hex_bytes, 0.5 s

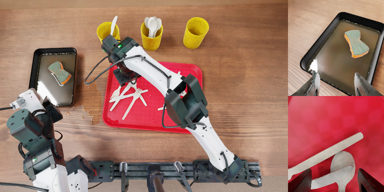R -69 754 304, -1 100 1, 87 1 50, 52. L -350 627 170, -42 52 75, 87 0 49, 41. Camera 790, -1 96 29, 100 1 0

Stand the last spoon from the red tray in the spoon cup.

7FC80481F80A7F880372380080080080080080091B
